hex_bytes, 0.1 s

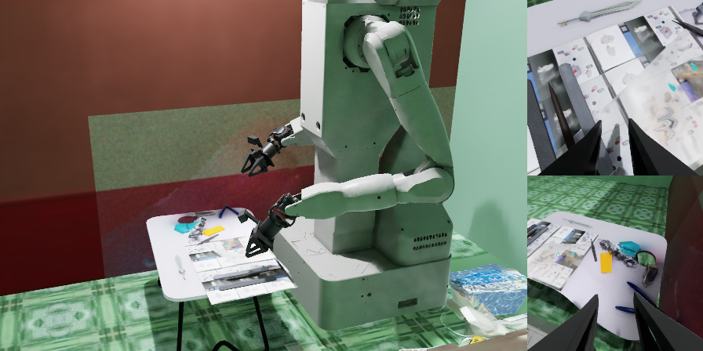R -62 746 2083, -66 50 -55, -64 0 77, 39. L -46 870 1672, -61 79 9, 13 -1 99, 30. Camera 926, 0 34 94, 100 0 0

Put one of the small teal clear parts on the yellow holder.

8008008008008008008D383983881972F7AD933AA7
